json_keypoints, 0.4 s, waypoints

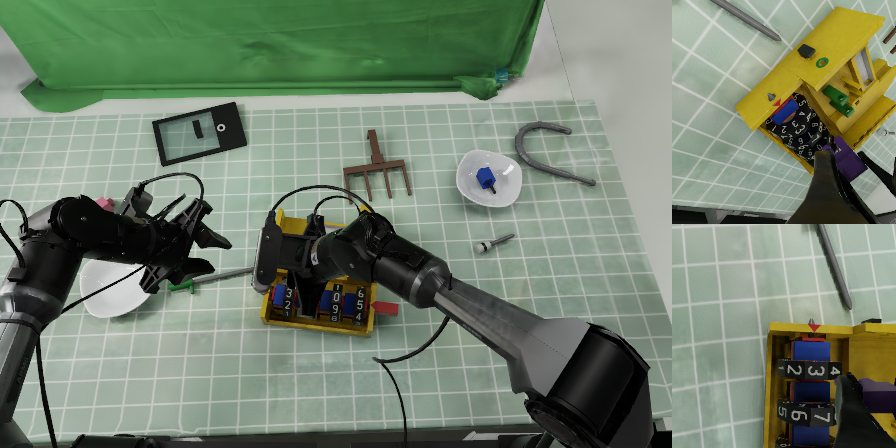R 260 65 153, 17 44 -88, 99 -8 15, 25. L 272 177 202, 22 -49 -84, 64 -58 51, 38. Camera -1 -1 860, 44 0 -90, 0 -100 0
{"right": {"points": [240.1, 12.0, 259.3, 237.9, 66.4, 150.0, 282.6, 62.8, 156.7]}, "left": {"points": [244.8, 236.0, 303.0, 290.2, 160.3, 216.6, 253.1, 194.2, 187.1]}}

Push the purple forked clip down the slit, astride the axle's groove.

{"right": {"points": [230.2, 57.4, 222.3, 228.2, 101.9, 110.4, 248.0, 99.5, 110.9]}, "left": {"points": [236.7, 252.9, 310.0, 289.0, 190.1, 217.3, 259.2, 233.5, 190.0]}}
